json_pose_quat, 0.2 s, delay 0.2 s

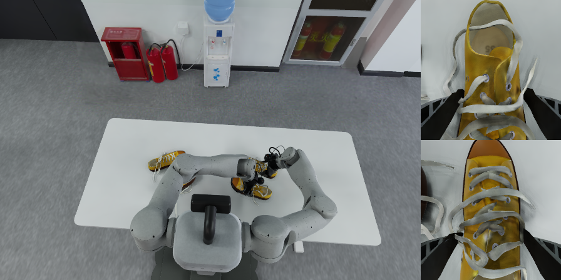R 465 -291 31, 16 44 -88, 93 -36 -2, 82. L 329 -239 28, -11 -34 -94, -95 30 0, 81. Camera -144 -1 1321, 52 2 -86, 6 -100 2
{"right": {"position": [0.465, -0.291, 0.031], "rotation": [0.144, -0.800, -0.548, -0.196], "gripper": 0.082}, "left": {"position": [0.329, -0.239, 0.028], "rotation": [0.145, 0.584, -0.792, 0.105], "gripper": 0.081}}

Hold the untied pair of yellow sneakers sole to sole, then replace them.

{"right": {"position": [0.465, -0.290, 0.023], "rotation": [0.138, -0.800, -0.549, -0.196]}, "left": {"position": [0.328, -0.241, 0.021], "rotation": [0.146, 0.583, -0.792, 0.106], "gripper": 0.082}}
